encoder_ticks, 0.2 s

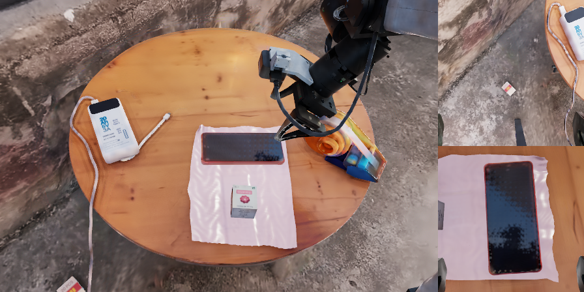R joints 4 107 83 -60 -31 -77, 362 -194 122, 5 53 -85, 99 -12 -1, 97. L joints 12 76 98 -84 6 12, 272 348 319, 47 -2 -88, -3 -100 0, 98. Camera 6 -31 529, 58 -9 -81, -10 -99 5
2099,3264,2994,1368,1694,1175,97,2181,2911,3161,1091,2120,2185,98

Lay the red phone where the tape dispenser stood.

2113,3297,3026,1349,1715,1154,98,2181,2911,3161,1091,2120,2185,98
